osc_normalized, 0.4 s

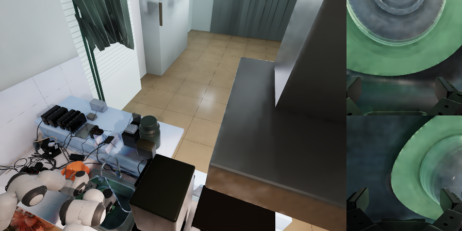R 536 -54 -76, 14 22 -97, -12 97 21, 85. L 521 160 -88, -7 1 -100, -99 -12 7, 85. Camera 64 -785 1512, 70 28 -66, 37 -93 0

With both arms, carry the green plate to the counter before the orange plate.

[0.009, -0.023, -0.183, 0.103, 0.072, -0.086, 0.35, -0.011, 0.003, -0.058, 0.027, -0.040, 0.000, 0.25]
